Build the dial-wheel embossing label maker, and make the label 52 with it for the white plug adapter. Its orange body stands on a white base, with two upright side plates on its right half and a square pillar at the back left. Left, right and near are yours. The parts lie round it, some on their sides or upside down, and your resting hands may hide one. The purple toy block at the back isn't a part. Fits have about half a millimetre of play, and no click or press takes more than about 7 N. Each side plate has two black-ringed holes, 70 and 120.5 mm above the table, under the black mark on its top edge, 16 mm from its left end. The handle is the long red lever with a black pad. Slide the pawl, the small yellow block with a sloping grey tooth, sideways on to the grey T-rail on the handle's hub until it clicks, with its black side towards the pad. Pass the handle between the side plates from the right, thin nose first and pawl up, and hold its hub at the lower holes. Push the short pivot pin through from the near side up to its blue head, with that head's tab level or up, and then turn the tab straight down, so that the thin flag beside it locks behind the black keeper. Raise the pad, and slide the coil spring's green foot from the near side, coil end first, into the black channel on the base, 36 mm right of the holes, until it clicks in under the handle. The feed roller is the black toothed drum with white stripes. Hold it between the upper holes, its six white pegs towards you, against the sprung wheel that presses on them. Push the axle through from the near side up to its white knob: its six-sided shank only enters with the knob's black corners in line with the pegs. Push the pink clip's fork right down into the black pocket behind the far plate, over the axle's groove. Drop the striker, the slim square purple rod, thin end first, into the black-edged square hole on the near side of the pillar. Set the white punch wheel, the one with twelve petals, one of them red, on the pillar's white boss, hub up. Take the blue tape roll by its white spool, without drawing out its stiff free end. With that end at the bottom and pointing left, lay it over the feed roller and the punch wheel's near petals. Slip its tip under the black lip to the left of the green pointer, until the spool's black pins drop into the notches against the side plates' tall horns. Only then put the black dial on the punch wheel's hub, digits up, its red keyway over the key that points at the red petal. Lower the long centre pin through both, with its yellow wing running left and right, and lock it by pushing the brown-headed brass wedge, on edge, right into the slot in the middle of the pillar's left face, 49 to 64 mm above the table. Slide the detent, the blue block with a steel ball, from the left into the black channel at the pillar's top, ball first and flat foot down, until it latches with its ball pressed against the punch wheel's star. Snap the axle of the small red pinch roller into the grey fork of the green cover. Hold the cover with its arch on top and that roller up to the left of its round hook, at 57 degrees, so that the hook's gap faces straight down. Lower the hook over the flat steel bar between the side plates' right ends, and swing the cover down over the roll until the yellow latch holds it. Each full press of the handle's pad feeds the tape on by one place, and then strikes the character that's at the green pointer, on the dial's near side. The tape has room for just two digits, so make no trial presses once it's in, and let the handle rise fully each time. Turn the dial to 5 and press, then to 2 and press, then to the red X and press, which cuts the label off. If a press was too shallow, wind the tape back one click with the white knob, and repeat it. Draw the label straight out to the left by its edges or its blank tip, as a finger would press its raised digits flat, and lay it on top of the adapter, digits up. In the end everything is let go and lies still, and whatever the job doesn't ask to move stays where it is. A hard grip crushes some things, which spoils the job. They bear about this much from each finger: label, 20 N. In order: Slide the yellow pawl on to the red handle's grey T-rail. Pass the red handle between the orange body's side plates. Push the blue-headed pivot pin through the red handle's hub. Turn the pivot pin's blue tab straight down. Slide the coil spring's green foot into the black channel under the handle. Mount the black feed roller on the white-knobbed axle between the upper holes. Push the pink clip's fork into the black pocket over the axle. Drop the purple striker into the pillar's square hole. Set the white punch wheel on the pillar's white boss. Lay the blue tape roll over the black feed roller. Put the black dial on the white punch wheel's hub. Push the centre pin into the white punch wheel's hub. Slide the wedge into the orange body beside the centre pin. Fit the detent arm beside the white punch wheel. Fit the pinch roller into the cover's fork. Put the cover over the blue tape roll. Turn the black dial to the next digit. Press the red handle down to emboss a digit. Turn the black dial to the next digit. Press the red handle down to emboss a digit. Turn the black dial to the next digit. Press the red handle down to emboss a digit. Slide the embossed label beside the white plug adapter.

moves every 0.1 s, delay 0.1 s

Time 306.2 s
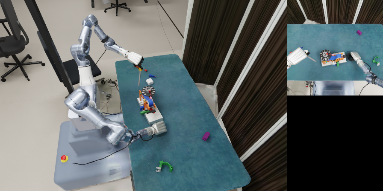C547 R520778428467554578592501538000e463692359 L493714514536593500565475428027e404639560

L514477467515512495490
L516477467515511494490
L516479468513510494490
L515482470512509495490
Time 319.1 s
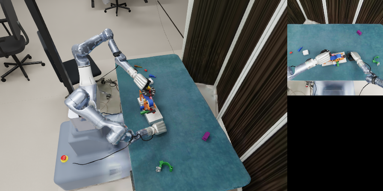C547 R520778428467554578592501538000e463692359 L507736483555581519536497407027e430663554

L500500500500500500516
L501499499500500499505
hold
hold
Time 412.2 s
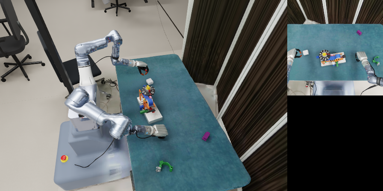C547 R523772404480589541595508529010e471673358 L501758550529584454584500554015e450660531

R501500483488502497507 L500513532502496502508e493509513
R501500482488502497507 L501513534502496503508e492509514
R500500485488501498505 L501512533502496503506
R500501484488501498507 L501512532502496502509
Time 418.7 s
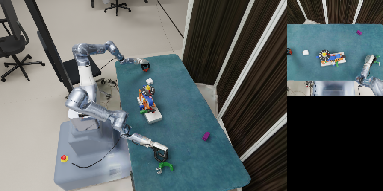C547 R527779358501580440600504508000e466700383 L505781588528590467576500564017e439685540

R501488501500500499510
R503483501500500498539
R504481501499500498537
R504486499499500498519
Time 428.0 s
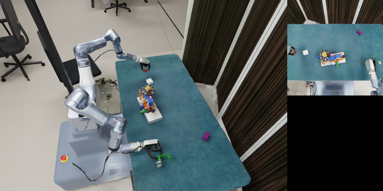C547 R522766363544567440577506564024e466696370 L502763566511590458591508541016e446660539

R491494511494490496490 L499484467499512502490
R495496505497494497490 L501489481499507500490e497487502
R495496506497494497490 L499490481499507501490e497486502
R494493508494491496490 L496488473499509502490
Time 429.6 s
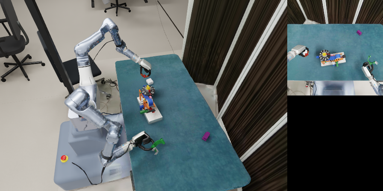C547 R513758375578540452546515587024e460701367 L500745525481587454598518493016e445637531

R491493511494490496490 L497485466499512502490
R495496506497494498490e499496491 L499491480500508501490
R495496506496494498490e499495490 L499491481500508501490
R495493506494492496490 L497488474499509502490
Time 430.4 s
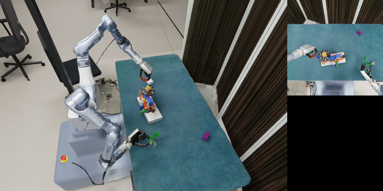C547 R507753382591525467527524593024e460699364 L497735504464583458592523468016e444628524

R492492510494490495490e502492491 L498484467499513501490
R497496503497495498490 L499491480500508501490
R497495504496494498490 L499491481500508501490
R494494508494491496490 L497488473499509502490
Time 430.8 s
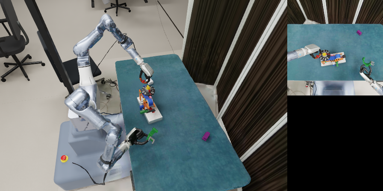C547 R505751386595518475519530594024e461697362 L497730494457582461587525457016e443625519

R492492510494490495490 L497485466499513501490
R496495506496494497490e502492493 L498491480500508501490
R496495506496494498490e503490492 L498492481500508501490
R495493506495493496490 L496489474499510502490
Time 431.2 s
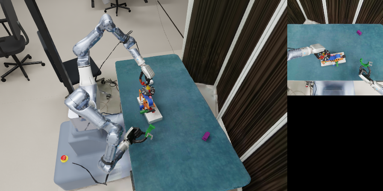C547 R502748389598512485510536593024e462695362 L496726484451580466580526446016e444624514

R493492509494490496490 L496485465499513502490
R496495506496494498490 L497492480500508501490
R496495505496494498490 L497493481500508500490e500499493
R494494508495491496490e506488496 L496490473500509502490
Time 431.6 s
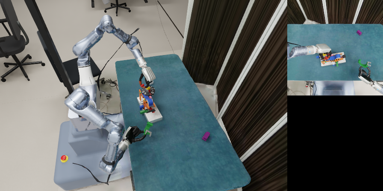C547 R500746392600507494503541591024e464693361 L495721474446579471573526436016e444623509

R493492510494490495490e507485496 L496486464499512502490
R498494505496495497490 L497493479500508501490
R497495505496495498490 L496495480501507500490
R494493508494491496490 L496492473501508501490
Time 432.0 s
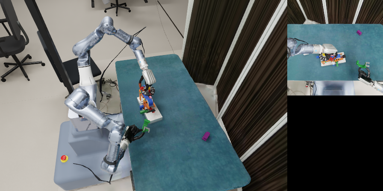C547 R498743395600501505495547588024e467688361 L494717463441577478564528428016e445623503

R493493510493490496490 L495488464500510501490
R496496505496494498490 L496494479500506501490
R495496505496494498490e505489499 L496495479501506500490
R493494508494491496490e507485500 L496494472502507500490
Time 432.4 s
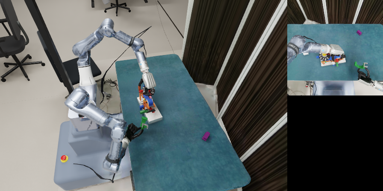C547 R495741398599497517488554583024e469685363 L493714452438577484556529423016e445624497

R495492510494491496490 L494491463501509500490
R497495506496495498490 L495496479501506500490
R496496505496494498490 L495497480502505500490
R493494508494491496490 L495496472503506500490
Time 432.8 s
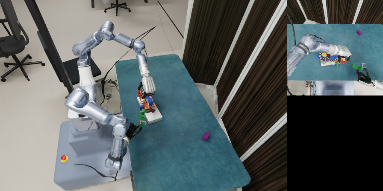C547 R493739402596493527482560578024e472680365 L491711441437577490550531419016e445625489

R493492510493490495490 L493493463503508499490
R496496505496494498490 L495497479502505500490
R496496505496494498490 L495498480502505500490
R493494508494492496490 L495498473503505500490
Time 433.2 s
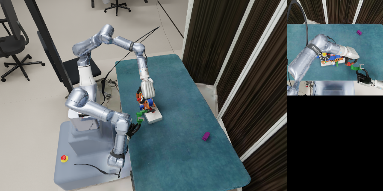C547 R491737405593491537478566572024e475676368 L490709431436577497544532416016e444627483

R493492509493490496490 L492496464503507499490
R496496505496494498490 L495499480502504499490
R496495505496494497490 L495500483502504499490
R494494507494492497490 L496499479503504500490
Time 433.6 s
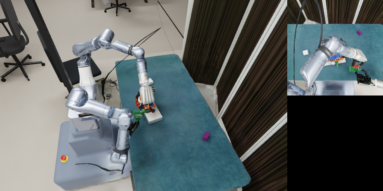C547 R488734408587489548474572564024e477671373 L488708419437578503539535415016e444631475

R494494508494492497490 L493499476502506500490
R496496506495494497490 L495501485502504499490
R495495506495494497490e503485507 L495506497
R495494506495493497490e503483508 L495509503
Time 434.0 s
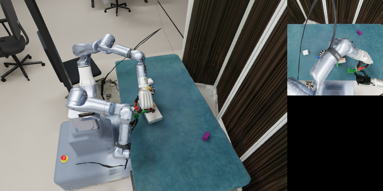C547 R486732411581489558471578555024e479666377 L486708413438578508534536413016e444635472

R496494506496494497490 L496508504
R497495505497495497490 L497504502500501500490
R497498503497496499490 L498503501
R497498503497496498490 L498502500
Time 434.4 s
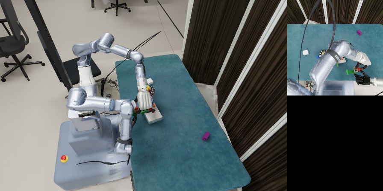C547 R485730414576489564470581550024e480661380 L485710414438578509534537413016e444634472

R497497504497496498490
R497496504496496498490
R497497503497496498490
R499498500
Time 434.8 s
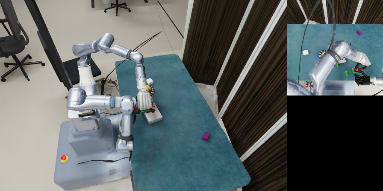C547 R483729415572489568470584545024e480659384 L484711414438578509534537413016e443634471

R500500499
hold
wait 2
Re499489489
Re496480478
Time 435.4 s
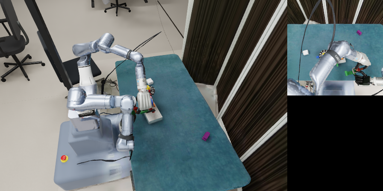C547 R483729415571490570469584544024e480657383 L484711414438578509534537413016e443634471

R502498500e494478471
Re491479469
Re488479465
Re485479462
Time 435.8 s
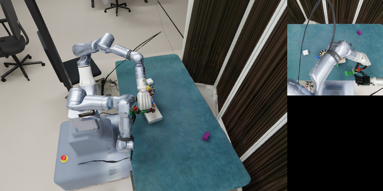C547 R482729415572490569468584545024e477650373 L484711414438578509534537413016e443634471

R502499500e482481460
R503499499e481484461
R504498499499499497490
R504499498498499497490
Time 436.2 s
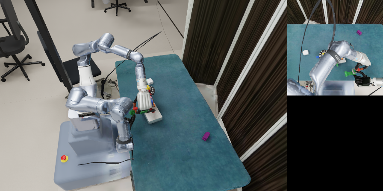C547 R482729416572489569469583545024e474646364 L484711414438578509534537413016e443634471

R503500499
hold
hold
hold
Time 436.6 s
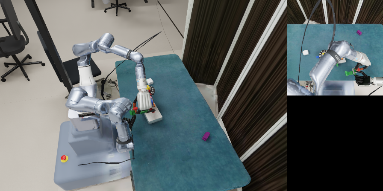C547 R483729415571490570469585544024e472645362 L484711414438578509534537413016e443634471

hold
hold
hold
hold
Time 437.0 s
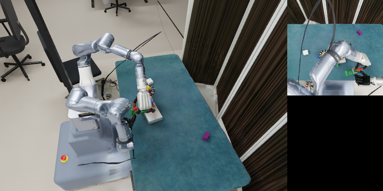C547 R483729415571490570470585544024e472645361 L484711414438578509534537413016e444634471

L504491496
L507483491
L508482501
L507486515
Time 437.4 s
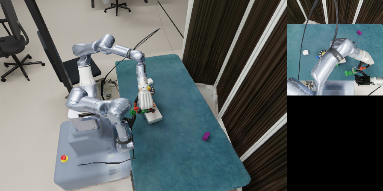C547 R483729415571490570470585544024e472645361 L486705412438578509533536413016e445635472

L509486523
L509485525
L505492517
L502498506
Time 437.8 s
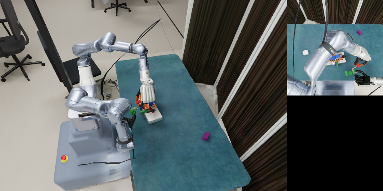C547 R483729415571490570470585544024e472645361 L490699420438578509534537413016e447635476

L499501501
L499501501
hold
hold
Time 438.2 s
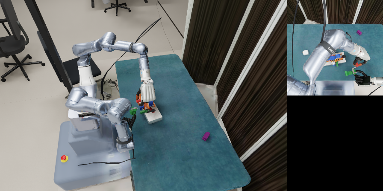C547 R483729415571490570470585544024e472645361 L489700420438578509534537413016e446635476

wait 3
L497506494
L495512488499499499490
L493515483
L494512484
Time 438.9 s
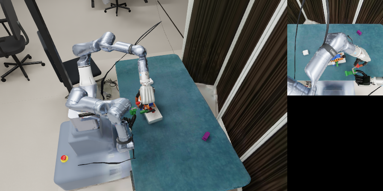C547 R483729415571490570470585544024e472645361 L488704416438578508535536414016e445634474

L496508489
L495510495500500499490
L495510498
L495508498
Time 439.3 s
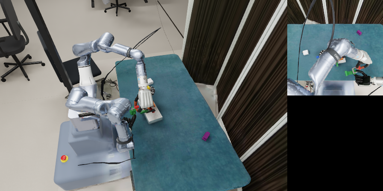C547 R483729415571490570470585544024e472645361 L486707414439579509535536413016e443633472

L498506498
L498504498
L498503500
L498505502
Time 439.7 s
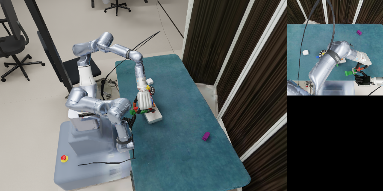C547 R483729415571490570470585544024e472645361 L485710414439579508535536413016e442632471

L498505504
L498504503
L499502501
hold
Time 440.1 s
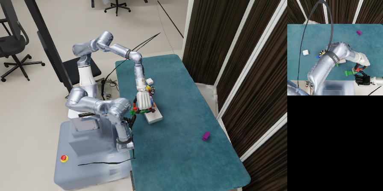C547 R483729415571490570470585544024e472645361 L484712415439579508535536413016e442631472

hold
hold
L500501500499501500490
L499502501499503501490
L499502502
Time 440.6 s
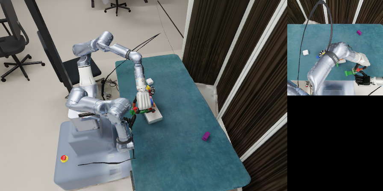C547 R483729415571490570470585544024e472645361 L484712415440579508534535413016e442631472

L498504502
L498504502
L498504502
L499502502
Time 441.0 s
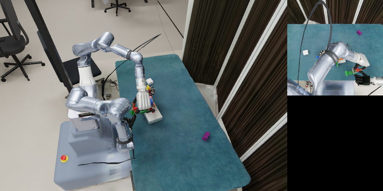C547 R483729415571490570470585544024e472645361 L483713416439579509532535412016e443632473

L500502502
L500502501
L499502502
L499502502
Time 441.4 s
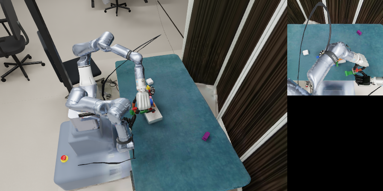C547 R483729415571490570470585544024e472645361 L483714416439579509532535412016e443632473

L500502501
L499503501
L499503502
L499503502
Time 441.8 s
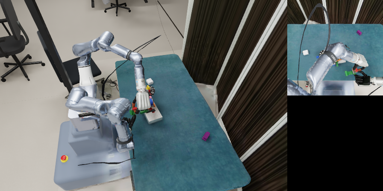C547 R483729415571490570470585543024e472645361 L483715417439579509533535412016e443632473

L499502502
L498502502
L499502502
L499502501
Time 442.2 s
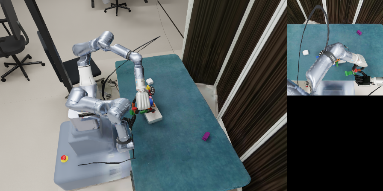C547 R483729415571490570470585543024e472645361 L482715418439579509533535412016e443631473

hold
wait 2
L500500500
hold
hold
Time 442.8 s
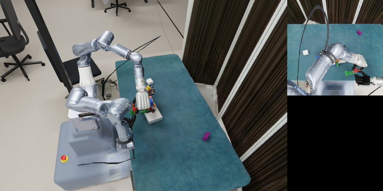C547 R483729415571490570470585543024e472645361 L482715418439579509533535412016e443631474

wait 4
L500501501
L499501501
L499501501
L500501501
